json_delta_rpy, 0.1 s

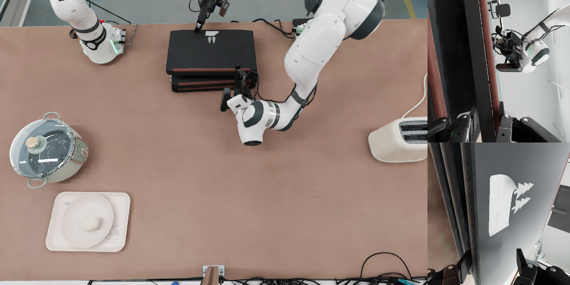R -47 -65 91, 80 -41 -43, 51 11 85, 63. L 188 121 112, -99 -13 -10, -12 14 98, 30. Camera 854 30 1052, -34 -1 -94, 1 100 -2

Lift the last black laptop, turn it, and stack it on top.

{"right": {"position": {"x": -1.9, "y": -0.8, "z": 0.8}, "grip": 0.72}, "left": {"position": {"x": -0.5, "y": -0.2, "z": 0.0}, "grip": 0.00}}
